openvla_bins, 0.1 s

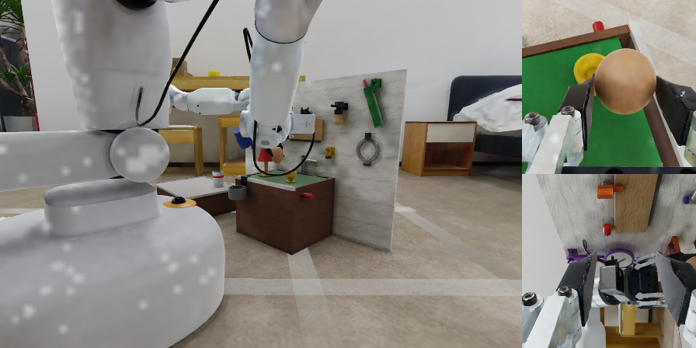R 95 -160 879, 27 -18 95, 1 98 18, 41. L 58 -70 1025, 36 80 -48, -87 11 -48, 43. Camera 448, 0 -98 -18

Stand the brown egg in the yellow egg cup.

128 128 128 128 128 128 112 133 128 125 126 129 127 97
